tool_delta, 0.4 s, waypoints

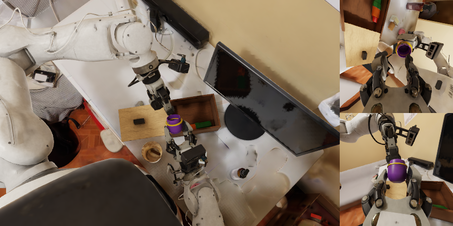R 15 824 193, -36 -26 90, 89 21 41, 54. L -13 797 241, 35 74 -57, 50 -66 -56, 44. Camera 1041, 0 96 27, 100 0 0

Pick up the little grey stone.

R500500500500500500459 L503366519538496459498
